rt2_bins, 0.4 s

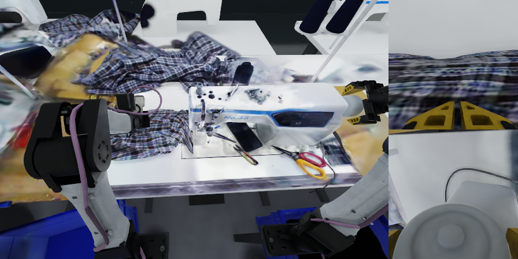R 386 -527 176, 40 10 -91, -91 2 -40, 94. L 492 280 20, 70 -1 -71, -2 -100 0, 5. Camera 20 83 596, 56 -5 -82, -6 -100 3

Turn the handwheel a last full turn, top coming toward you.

0 134 126 127 126 130 130 0 128 128 128 128 128 128 242
